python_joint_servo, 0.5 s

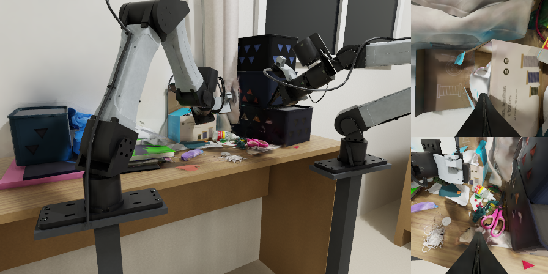R joints 40 27 23 -29 15 9, 207 -196 156, 79 31 -53, 37 -93 1, 0. L joints -49 119 64 36 -30 68, 420 -46 113, 91 -28 -29, -33 -10 -94, 0. Camera -485 322 251, 89 -38 -23, -40 -92 0
right.servo_j([0.691, 0.479, 0.395, -0.500, 0.263, 0.162])
right.gripper.move(0.000)
left.servo_j([-0.859, 2.084, 1.113, 0.622, -0.527, 1.195])
left.gripper.move(0.000)

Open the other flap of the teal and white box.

left.servo_j([-0.809, 2.085, 1.116, 0.619, -0.530, 1.192])
